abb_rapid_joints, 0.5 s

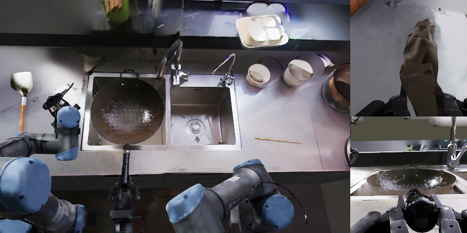R joints 24 -138 -93 -130 24 180, 158 117 259, 100 0 0, 0 -100 0, 36. L joints -93 -101 -141 -6 112 -44, 443 395 254, 36 35 -87, 70 -71 0, 33. Camera 0 0 1396, 36 -9 -93, -4 -100 8
T_ROB_R: MoveAbsJ [24.3,-138.2,-92.7,-129.9,24.2,179.7], vmax, fine, tool0;
T_ROB_R: g_MoveTo 36.5;
T_ROB_L: MoveAbsJ [-92.7,-101.1,-141.5,-6.1,111.7,-43.8], vmax, fine, tool0;
T_ROB_L: g_MoveTo 33.1;

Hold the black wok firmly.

T_ROB_R: g_MoveTo 0.0;
T_ROB_L: MoveAbsJ [-92.2,-102.1,-141.8,-4.9,111.8,-44.0], vmax, fine, tool0;
T_ROB_L: g_MoveTo 0.0;
